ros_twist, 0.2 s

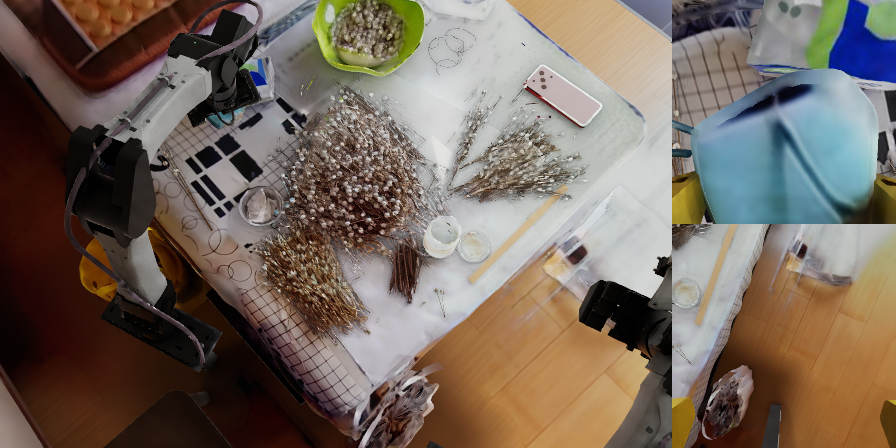R 274 -353 309, 43 1 -90, 0 -100 -1, 94. L 391 389 145, 23 29 -93, 80 -60 1, 74. Camera -59 -77 1088, 33 17 -93, 45 -89 0

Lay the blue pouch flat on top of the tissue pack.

right_twist: {linear: {x: 0.000, y: 0.000, z: 0.000}, angular: {x: 0.00, y: 0.00, z: 0.00}}
right_gripper: {position: 0.094}
left_twist: {linear: {x: 0.211, y: 0.076, z: -0.007}, angular: {x: 0.02, y: -0.04, z: -0.41}}
left_gripper: {position: 0.069}
